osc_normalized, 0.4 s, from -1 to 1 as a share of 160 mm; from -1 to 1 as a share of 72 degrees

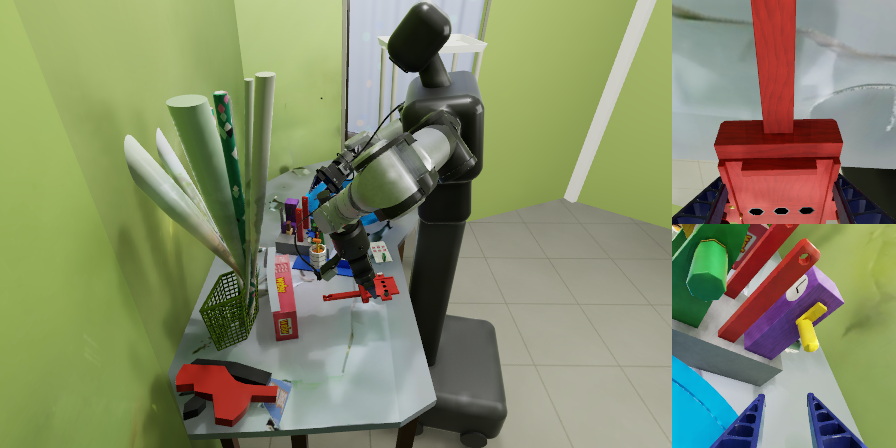R 400 -131 126, 39 89 -23, 71 -13 69, 29. L 125 300 106, -27 -10 -96, 34 -94 0, 66. Camera 58 1124 886, 17 -81 -57, -98 -20 0

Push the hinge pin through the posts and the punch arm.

[0.347, -0.211, -0.022, 0.027, 0.088, -0.201, 0.42, 0.000, 0.000, 0.000, 0.000, 0.000, 0.000, 0.52]
